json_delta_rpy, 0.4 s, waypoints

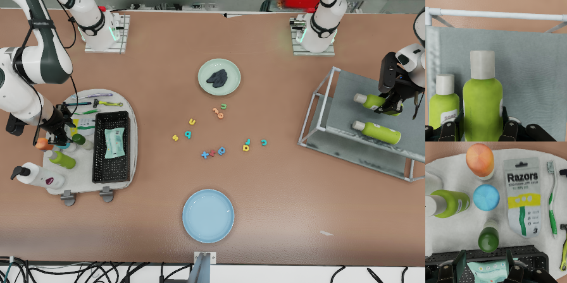R 560 -483 181, 0 -1 -100, -100 0 0, 55. L 482 587 269, -1 -5 -100, -95 30 -1, 47. Camera 882 21 1035, -33 0 -95, 0 100 1

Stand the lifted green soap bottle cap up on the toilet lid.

{"right": {"position": {"x": -31.1, "y": 132.1, "z": 64.2}, "rotation": {"roll": 14.8, "pitch": -0.3, "yaw": -0.3}}, "left": {"position": {"x": 0.1, "y": -167.3, "z": 32.3}, "rotation": {"roll": -12.6, "pitch": 4.6, "yaw": 5.6}, "grip": 0.07}}
